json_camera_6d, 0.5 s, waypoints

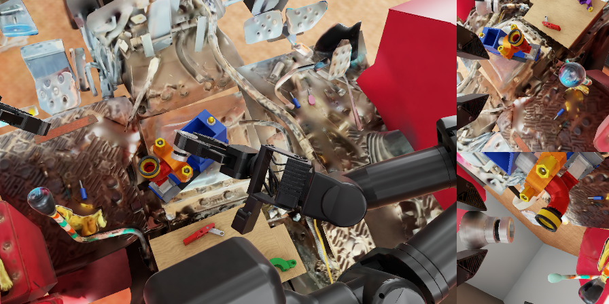R -86 -27 920, -82 -35 46, -49 1 -87, 52. L -362 -53 827, 36 20 91, -84 -34 41, 47. Camera 1167, 0 -44 -90
{"right": {"position": [-0.086, -0.027, 0.920], "rotation": [-0.298, 0.938, 0.177, -0.490, 0.009, -0.872], "gripper": 0.052}, "left": {"position": [-0.362, -0.053, 0.827], "rotation": [-0.397, 0.917, -0.045, -0.844, -0.345, 0.412], "gripper": 0.047}}

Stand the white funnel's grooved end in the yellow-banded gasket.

{"right": {"position": [-0.137, -0.012, 0.925], "rotation": [-0.097, 0.728, 0.678, -0.521, 0.544, -0.658], "gripper": 0.010}, "left": {"position": [-0.362, -0.053, 0.828], "rotation": [-0.398, 0.916, -0.046, -0.844, -0.346, 0.409], "gripper": 0.048}}
